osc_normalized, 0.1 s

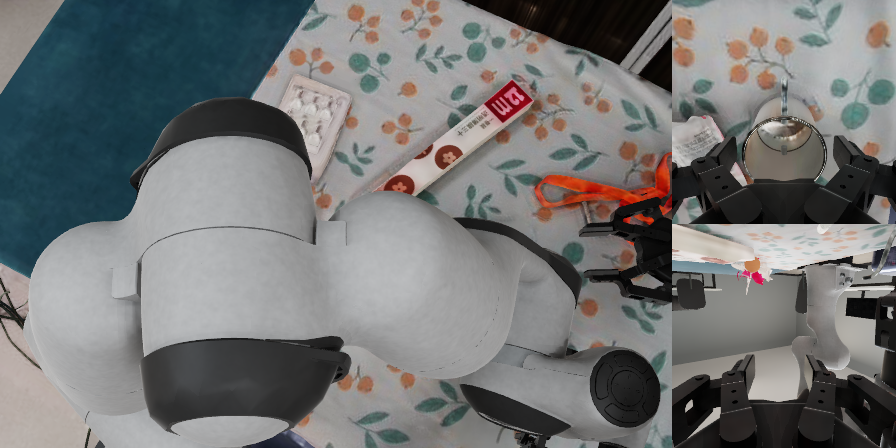R 411 -122 169, -52 85 0, -85 -52 0, 45. L 221 -154 66, -1 0 -100, -99 -16 1, 85. Camera 55 52 1091, 24 13 -96, 49 -87 0

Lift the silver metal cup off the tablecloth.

[0.000, 0.000, 0.000, 0.000, 0.000, 0.000, -0.06, 0.001, -0.004, -0.007, 0.000, 0.000, 0.000, -0.91]
